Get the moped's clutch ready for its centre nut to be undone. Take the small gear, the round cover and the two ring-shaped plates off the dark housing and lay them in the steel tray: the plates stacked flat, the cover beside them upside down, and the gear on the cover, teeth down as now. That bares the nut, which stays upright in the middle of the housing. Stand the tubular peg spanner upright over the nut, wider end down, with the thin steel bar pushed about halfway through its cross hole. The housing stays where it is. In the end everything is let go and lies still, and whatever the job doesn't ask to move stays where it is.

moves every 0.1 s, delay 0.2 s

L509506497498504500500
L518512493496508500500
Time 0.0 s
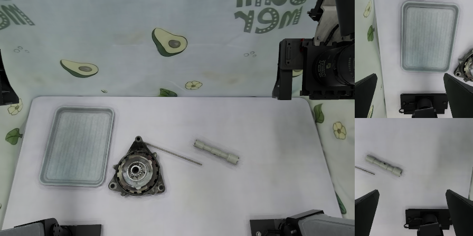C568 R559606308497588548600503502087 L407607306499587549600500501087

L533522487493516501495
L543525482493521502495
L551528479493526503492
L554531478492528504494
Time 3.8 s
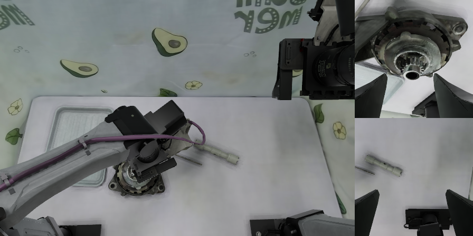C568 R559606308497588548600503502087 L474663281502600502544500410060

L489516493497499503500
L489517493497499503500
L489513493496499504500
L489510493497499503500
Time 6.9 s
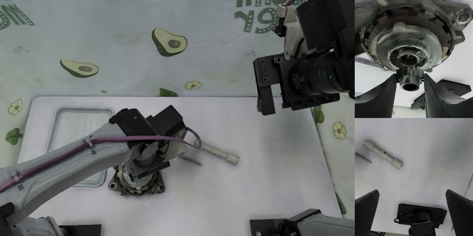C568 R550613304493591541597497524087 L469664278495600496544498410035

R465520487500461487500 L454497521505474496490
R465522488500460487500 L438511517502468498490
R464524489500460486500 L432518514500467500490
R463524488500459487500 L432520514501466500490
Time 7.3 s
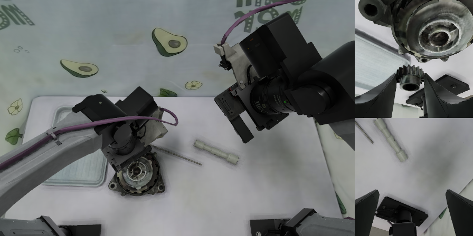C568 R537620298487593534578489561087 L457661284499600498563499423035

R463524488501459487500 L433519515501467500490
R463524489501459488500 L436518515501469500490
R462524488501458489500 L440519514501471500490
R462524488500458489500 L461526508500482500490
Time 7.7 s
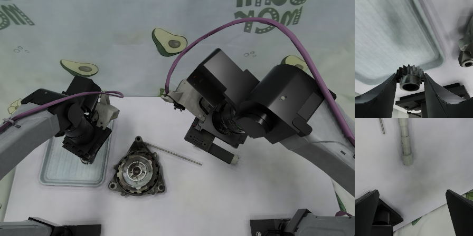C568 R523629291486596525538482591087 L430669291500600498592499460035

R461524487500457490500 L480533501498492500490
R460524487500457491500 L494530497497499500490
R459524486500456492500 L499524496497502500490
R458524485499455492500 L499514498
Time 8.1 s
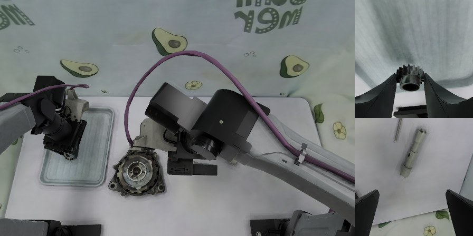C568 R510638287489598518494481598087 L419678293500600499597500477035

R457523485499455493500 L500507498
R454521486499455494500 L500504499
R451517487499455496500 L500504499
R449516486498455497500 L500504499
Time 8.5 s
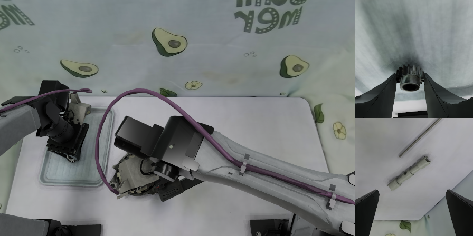C568 R499648281495599510450489586087 L419680293500600498597499477035

R449517485498454498500 L500504499
R451518485497455497500 L500503499
R452518485497455497500
R457515486497460498500
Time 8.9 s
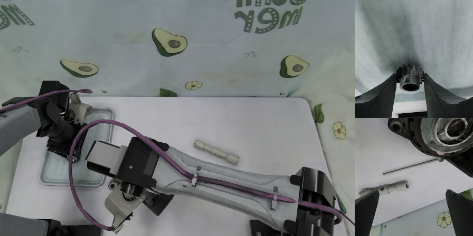C568 R487655277498600506420495560087 L419681293500600498597499476035

R463513486497464498500
R468509488497469499500
R470508489498472499500
R479504492498481500500
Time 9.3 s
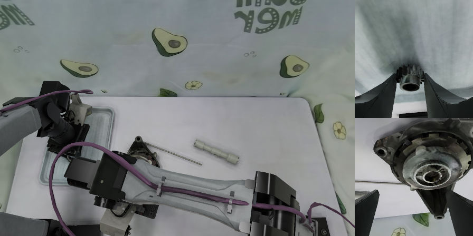C568 R474663273502600502402501522087 L419681293500600497597499476035

R486500494499488501500
R491496497499494502500
R492495497499496502500
R493496497499498502500
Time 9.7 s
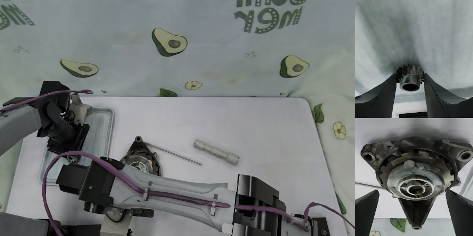C568 R471665272503600502400503508087 L419681293500600497597499476035

R494496497
R495498497
R497499498
R499501498
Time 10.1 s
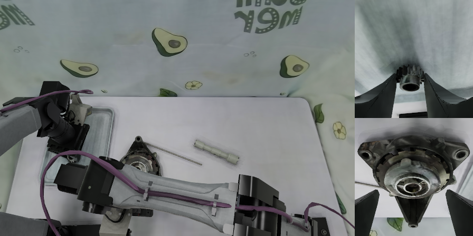C568 R469663272501600501400501506087 L419681293500600497597499476035

R500501499
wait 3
R501507500
R502514499
R505520498
R507522497
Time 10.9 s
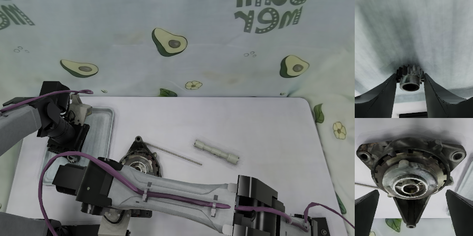C568 R468665271501600501400501505087 L419681293500600497597499476035

R506515498
R505511499
R504510499
R505511499
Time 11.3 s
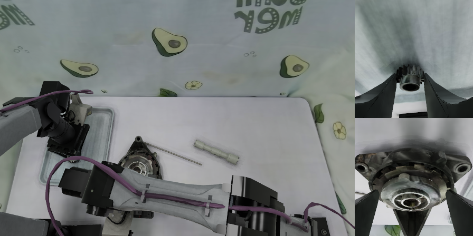C568 R469670271502600501400502505087 L419681293500600497597499476035

R505508502
R505505504
R504504506
R504504508
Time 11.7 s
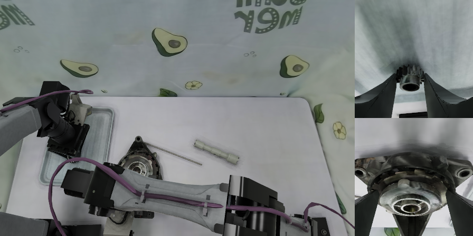C568 R469672271502600501400502505087 L419681293500600497597499476035

R504503507
R504504507
R504504507
R504504507
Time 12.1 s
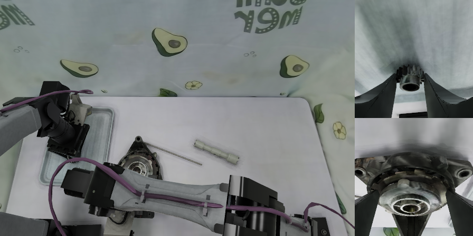C568 R469672271502600501400502504087 L419681293500600497597499476035

R504503507
R504504507
R504504505
R504503502
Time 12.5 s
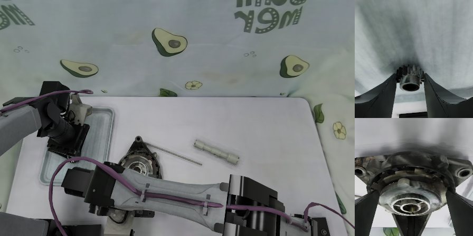C568 R469672272501600501400501505087 L419681293500600497597499476035

R503501500
R501500500
hold
R501500500500500500485 L500500500500500500524
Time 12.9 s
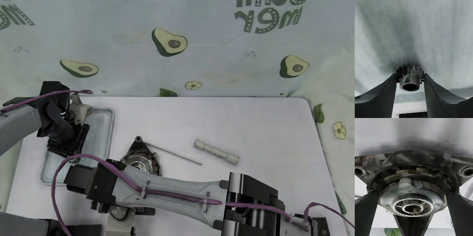C568 R470672272502600500400502505087 L419681293500600497597499476035

R501500500500500500485 L500500500500500500524
R502500500500500499489 L500500500500500500518
R502500500500500499489
R502500500500500500489
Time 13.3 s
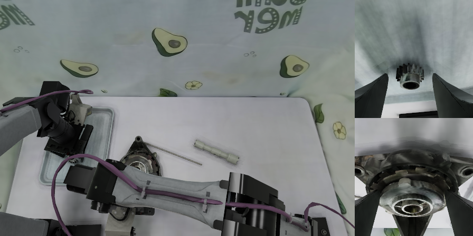C568 R470672272502600501400502505084 L419681293500600497597499476058

hold
R502500500
hold
R500491500 L500491502501500500500
R498482501500500501490 L500483505502500500500
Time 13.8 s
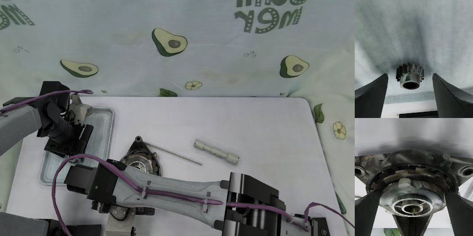C568 R470673272501600501400501505084 L419681293500600497597499476058

R497475501 L500476506
R493469502501500503490 L500470510505500500500
R490459504500502511490 L506460515511500497500
R490454506499505518490 L513454516515500494500
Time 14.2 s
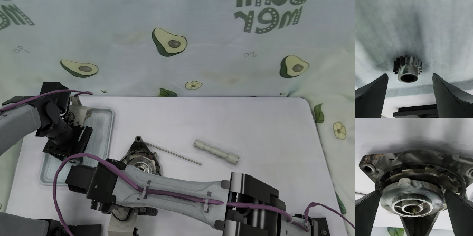C568 R473670272506600499400506505084 L419678290500600493597498476058

R498453508497509528490 L528453516524502485505
R504451509495511535490 L540454515530503478505
R512453508493512539490 L551456509531506473506
R514459506492512540490 L557462501528509470500
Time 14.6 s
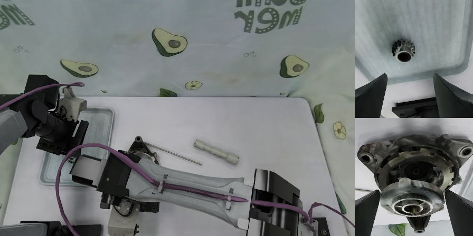C568 R473663275484599498402484511084 L424665295511598515596494474062

R516463503492509540490 L559464498526513468506
R516464501493507539490 L560463495525516467505
R515464501495504539490 L560462493523520467506
R514463501496502539490 L560461491522522468500
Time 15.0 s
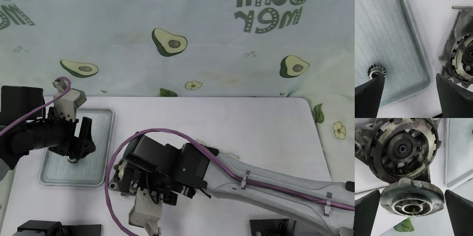C568 R479655280442582499421444523084 L440654297541580544588478458069

R514465501499499537490 L560461490521526469506
R514466500501497535490 L559461487520528471505
R513468500503495532490 L557463484518530473506
R512469500504494529490 L555465482516532475500
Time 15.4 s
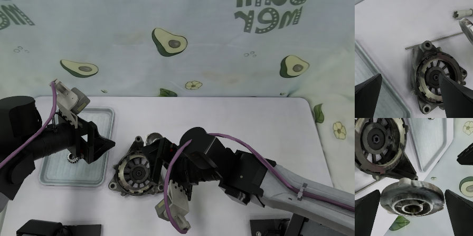C568 R484648283416554504448418524084 L455643299568552551570473434075

R511470499506492526490 L551467481515532479505
R511471498508492524490 L548472480512532482500
R510473498509492521490 L542477480510530486505
R507479498507492516490 L537481481508528489500
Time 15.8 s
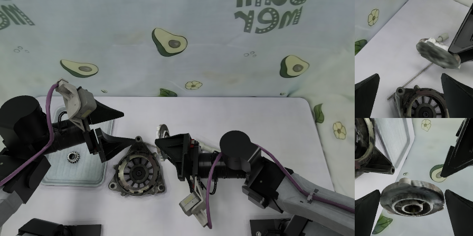C568 R490640287402520505480403511084 L475629299593515533535485408082

R505487498505493511490 L530484484506524493500
R503489499504494509490 L524484487506520495500
R500489499502495506490 L515482492505513496500
R498492499500497503490 L509481495505508497500
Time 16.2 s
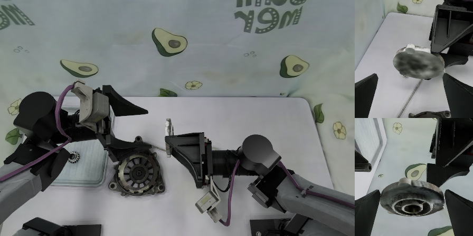C568 R494636287400504501496400500084 L485627295600504509509491401085

R497491499500498502490 L505484497503504498500
R497490500 L504484499503503498500
R497489501 L504484501503502498500
R497489501 L503485501503502498500
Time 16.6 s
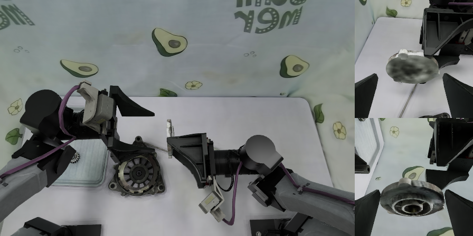C568 R494636286400504499496400501084 L486626294600503504504492400085

R497489501 L503488501
R497489502 L502494500
R497489502502499503490 L501497500
R497489502502499503490
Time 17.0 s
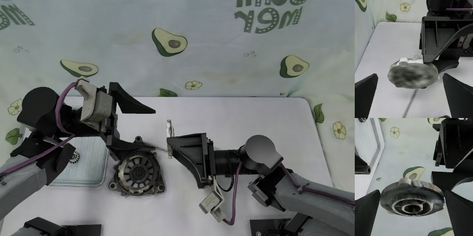C568 R494637286400504499496400502084 L487622294600501502502495400085

R498492502
R499497501
hold
hold
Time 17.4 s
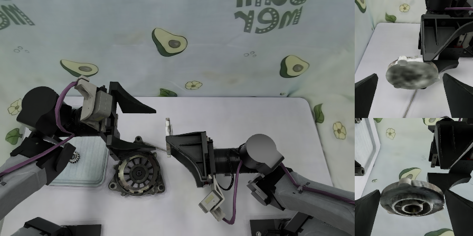C568 R493634286400501498498400501084 L487622294600501502502495400085

hold
hold
hold
hold
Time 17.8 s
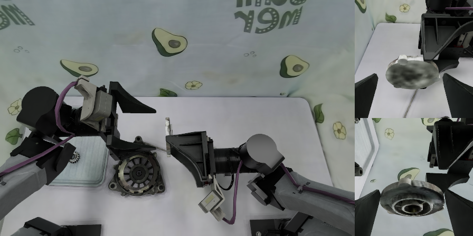C568 R493634286400501498499400500084 L487622294600501502502495400085

L505501499
L511503499500499499500
L510503499
L509505501498497500500
L508506503497496500500
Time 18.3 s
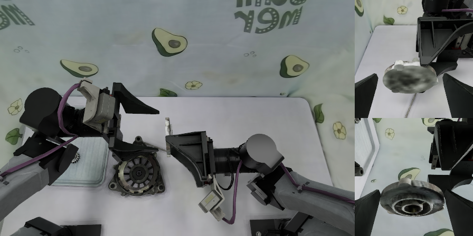C568 R493634286400501498499400501084 L490621293600499499499497400085

L509506503498496500500
L505506503497496501500
L505505503498497501500
L506505504498497501500
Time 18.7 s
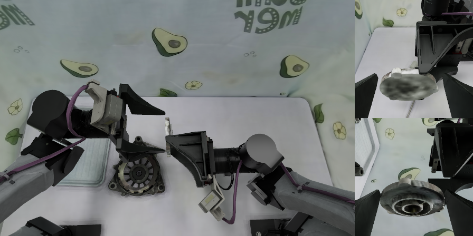C568 R493634286400501498499400501084 L493622292600499500500497400085

L508504504498497500500
L507502504499497500500
L504501504
L502500504
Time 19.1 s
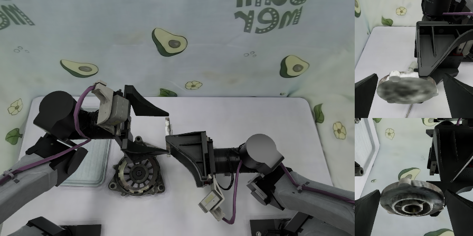C568 R493634286400501498499400501084 L495623292600500500500495400085

L500500504
L500500504
L500500504
L500501504
